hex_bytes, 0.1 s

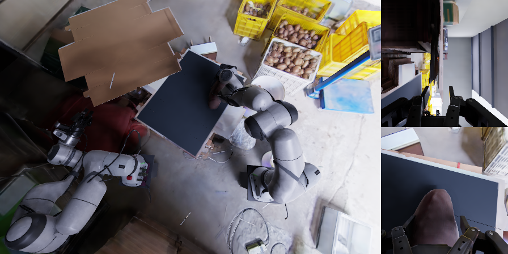R 242 1074 701, 16 87 47, 96 -1 -30, 81. L -683 843 344, 44 -3 90, 0 -100 -3, 40. Camera 1466, -4 96 27, 100 4 0

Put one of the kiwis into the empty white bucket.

8008008007FD7F48060018008008008008008008C9
